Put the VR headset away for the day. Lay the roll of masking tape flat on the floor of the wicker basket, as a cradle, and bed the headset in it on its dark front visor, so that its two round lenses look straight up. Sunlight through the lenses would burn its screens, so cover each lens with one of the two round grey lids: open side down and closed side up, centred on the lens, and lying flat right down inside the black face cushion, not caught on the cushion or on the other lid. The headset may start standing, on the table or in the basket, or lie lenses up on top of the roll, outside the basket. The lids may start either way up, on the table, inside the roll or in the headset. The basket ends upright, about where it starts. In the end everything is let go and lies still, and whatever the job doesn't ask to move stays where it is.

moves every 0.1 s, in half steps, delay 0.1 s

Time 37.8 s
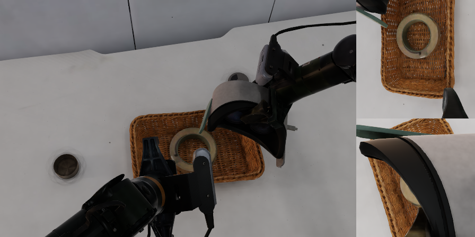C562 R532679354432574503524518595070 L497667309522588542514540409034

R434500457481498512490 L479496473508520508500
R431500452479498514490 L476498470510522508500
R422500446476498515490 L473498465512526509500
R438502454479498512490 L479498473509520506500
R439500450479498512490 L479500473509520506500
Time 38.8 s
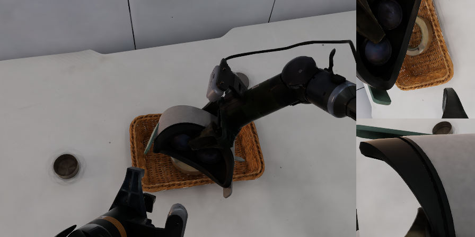C562 R506679339422561486517542589070 L487665298528584547482553417034

R434496428471496512490 L472510467512524509500
R448496438476496509490 L481508475508518508500
R450496436476496507490 L480510477510518508500
R447496431474496507490 L477512475510520508500
R443496424470496508490 L474514470512524509500
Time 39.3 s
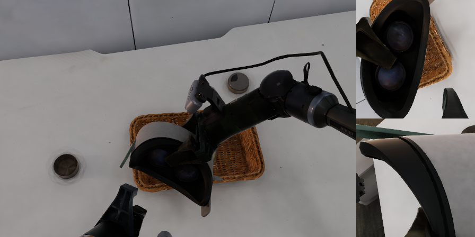C562 R495679329419554478513553583070 L483665292531581550469558425034

R453496433474496507490 L481512475510520508500
R463496437476496505490 L484512480509516506500
R469494444479496504490 L487512483507514506500
R472494449479498504490 L487512485507512506500
R476494452479496504490 L489512485505510505500
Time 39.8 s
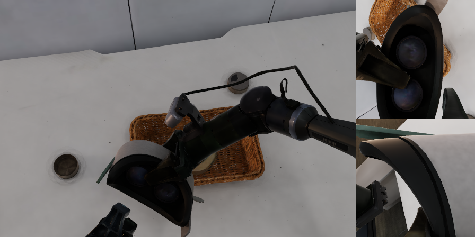C562 R486679320417549472511564576070 L479667288533579552457561434034

R481494455481496502490 L490510488503508505500
R484496460485496503490 L492508490503508505500
R486494462487496503490 L493508492503508503500
R487494464487496503490 L494510490502506502500
R489494465487494501490 L494510490502506502500
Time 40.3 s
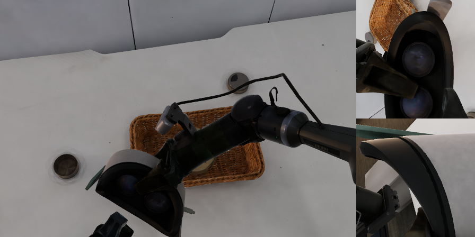C562 R482679315417546469511569572070 L478668286534578553451563439034

R490494463487494501490 L493508492
R493494466487494501490 L495508493500504502500
R494492472489496502490 L497506495
R497492477491496502490 L497506495
R499492477491496502490 L499506496
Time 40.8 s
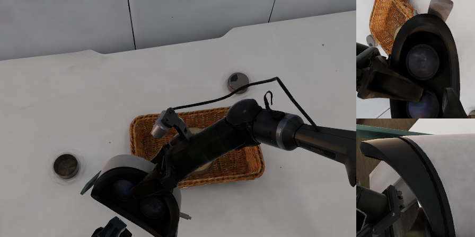C562 R480680313417545468511571570070 L477668286535577553448563442034

R501492478491496502490 L499506496
R501492478493494503490 L498506498
R500492480493494503490 L498504498
R501492484495496503490
R501494488
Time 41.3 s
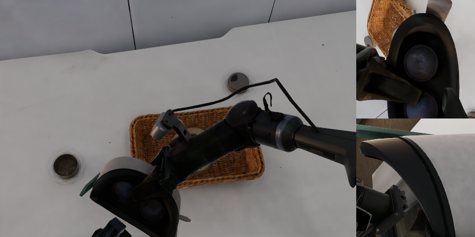C562 R480679312417544466510572568070 L477669285535578552448562441034

R501496494
R500496498
R500496500
R500496500
hold
L500522520500500502500
L501542535499502504500
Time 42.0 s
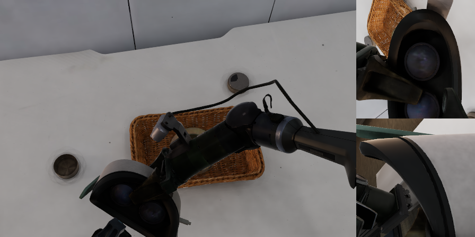C562 R480679310417543465509573567070 L477669285535578552449563441034

L503540535
L503540533497504503500
L503536531
L504534529
L503528523498502502500
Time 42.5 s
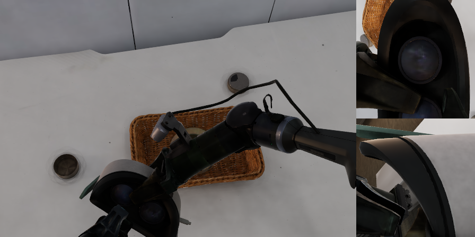C562 R480679310417543465509573567070 L476676292535578552448562442034

L502524519
L503520515
L501520515
L501520513
L500514508
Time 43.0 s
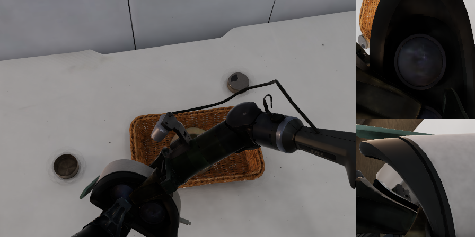C562 R480679310417543465509573568070 L477680296535578551447562442034

L500514508
L502516511
L500514508
L501510504
L500508502
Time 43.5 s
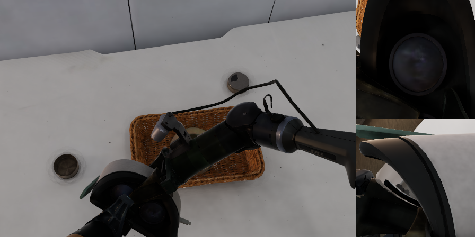C562 R480679310417543465509573568070 L477682297535579550447561442034

L500508500
L500508500
L500508500
L500506500
L500504500
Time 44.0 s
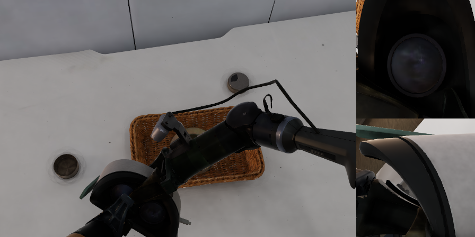C562 R480679310417543465509573568070 L477683297535579550446560441034

hold
hold
hold
L500500500500500500466
L500500500500500502466
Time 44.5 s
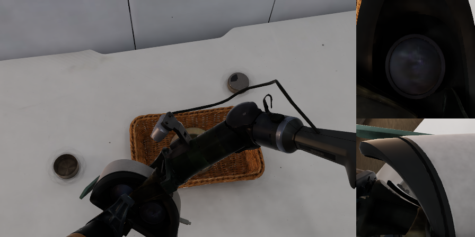C562 R480679310417543465509573568070 L477683297535580550446560441027

L500500500500500502482
L498502498500500502486
L498502498500502502486
L498502498500502502487
hold
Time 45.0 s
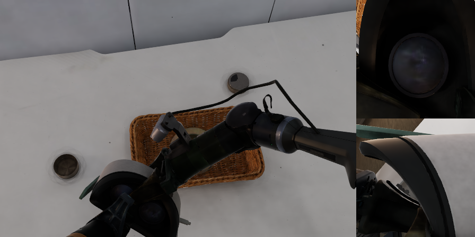C562 R480679310417543465509573568070 L477683298535579550447561440015

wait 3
R505522507501502494490 L507476516511502494490
R508542512503504488490 L515452534523500489490
R508542512503504488490 L517452534523502489490
R508540510503504488528 L516454532521500490490
R508538510503504488528 L516454532521500490490
R510538510503502488522 L516454532521498490490
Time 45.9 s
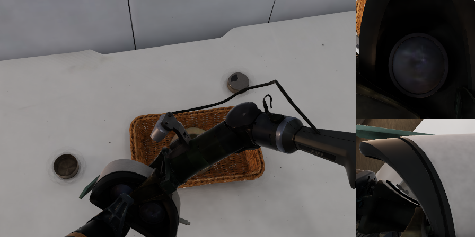C562 R480679310417543466509573568093 L477683298535579550446561441015

R510538510503502488500 L516452532519498488490
R534528522503502488500 L518452531519496486490
R558516535503502488500 L517452532519496486490
R567512539503502488500 L516454530518496485490
R572522546505502485500 L511460523515498489490
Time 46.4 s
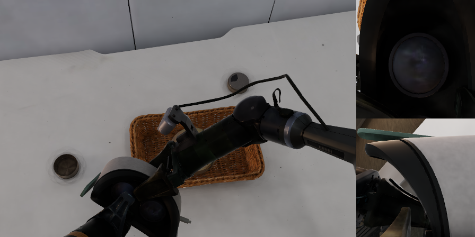C562 R484676314416543467509572568096 L478682299535577552447563443015

R570532554508502483500 L509470516510498492490
R559538548506502483500 L504482509507498495490
R551552564512502480500 L502492502
R550568582518504475500 L498496502
R548574588518506475500
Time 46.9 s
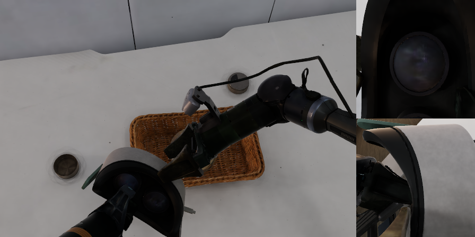C562 R494672322417545467509569572097 L479678302538573557450568446015

R541580585518504475495 L511494517492496498490
R535582581518502475495 L524490532483490494490
R535584583520502476500 L534488542477484491490
R528574559513502478500 L523496527481488492490
R530574562515502479500 L521504527477486493490
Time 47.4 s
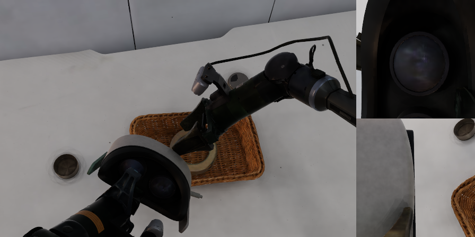C562 R500679337421557475517558579093 L483674307538574555456567440015

R534576571517502477500 L524506530475486494490
R539578582519502478500 L529508535469484493490
R546580590522504476500 L531508537469482493490
R550582591522504476500 L533512536467480493490
R550580589522502476500 L531514535467480493490
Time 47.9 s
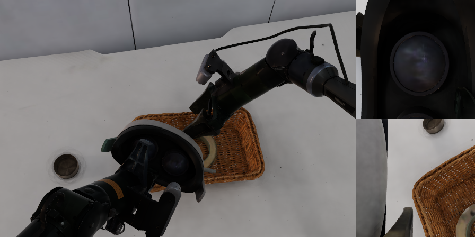C562 R505686350427565481520548585093 L489673316537580548466560427015

R553580587520504474493 L532518533466480495490
R557580588520504474493 L532520532466482495490
R557580586520504476500 L530522529466482495490
R561578585520504476500 L531526527466482495490
R563578585520504476500 L531528527464482494490
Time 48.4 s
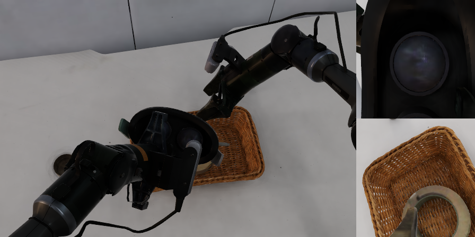C562 R514693364434574489524535590086 L497674325535586538480546414015

R564576583520504476500 L529530525464482496490
R568574582520504474500 L528532522464482496490
R570574581518504473500 L529536519464482496490
R571574579518504473500 L527536516464482496490
R573572577518506475494 L526540514466482499490
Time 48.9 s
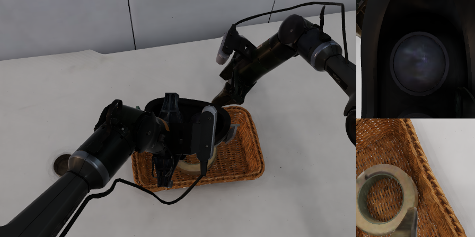C562 R524700378443582497527522594086 L504679334535590526494530405015

R578572576518506475494 L524542511466484499490
R578570576518504475500 L523542509466484499490
R576568572518504475500 L516542499469488501490
R572564565515504477500 L510538492473492502490
R564560555513504478500 L505532487477494501490
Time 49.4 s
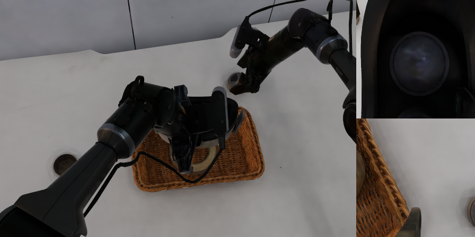C562 R536707390452588506530510595081 L510686340534593516507514401015

R555554549512504480500 L503526486479496502490
R548552541510502484500 L501522486481498502490
R539548535509502486500 L499518484483500502490
R531544525506502489500 L496522481483500502490
R525542518505502489500 L494524478485500503490
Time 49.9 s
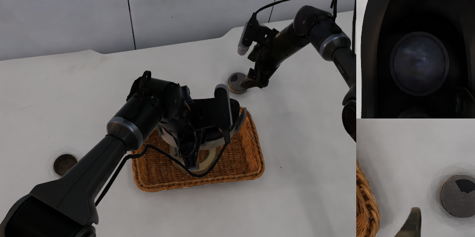C562 R542710396458590510531504595081 L512690341534593511510508401015

R521540517504502491500 L494526478485500503490
R521538517504504491500 L496526479485500503490
R519538514504504493500 L496528481485500503490
R519540514504504493500 L496526481485500503490
R516534510502502492500 L496518481487500501490
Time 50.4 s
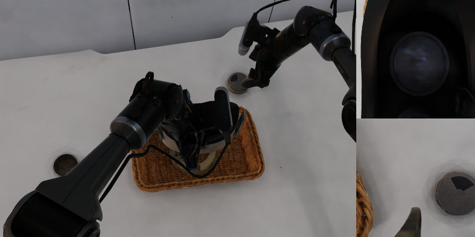C562 R543711397459590512532502595081 L512694341533594508511505401015

R511524505 L494512480487500501490
R506512501 L494508480489502502490
L494508482489502502490
L494508482489502502490
L494508480489502502490
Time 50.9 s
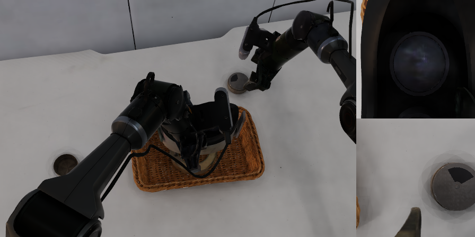C562 R545715398462592512532501595081 L512695341533594508512504401015

L494506480491502502490
L497506485494502501490
L498504489
L497504493
L497504495
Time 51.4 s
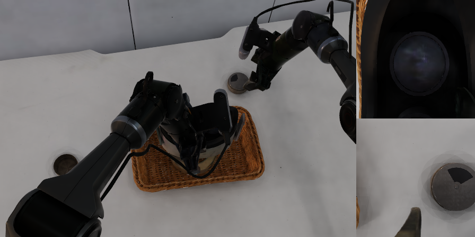C562 R545715398462592512532500595081 L512695339533594504512500401015

L497502497
hold
hold
hold
hold
